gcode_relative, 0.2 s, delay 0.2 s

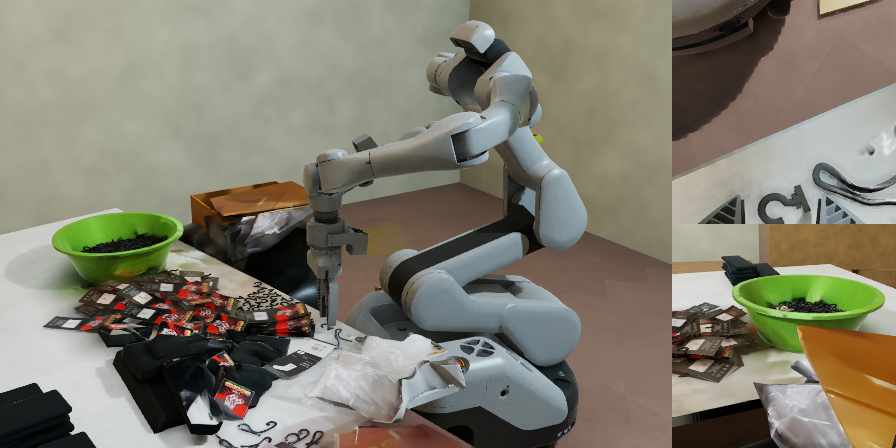R 345 -256 170, 94 1 -35, 1 -100 1, 119. L 491 230 30, -1 0 -100, 1 100 0, 41. Camera 1026 1745 842, -32 -88 -34, -94 34 0

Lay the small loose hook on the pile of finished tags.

T2 G91 G1 X-1.2 Y-2.4 Z0.8 A-0.3 B0.3 C-0.1 S42.1
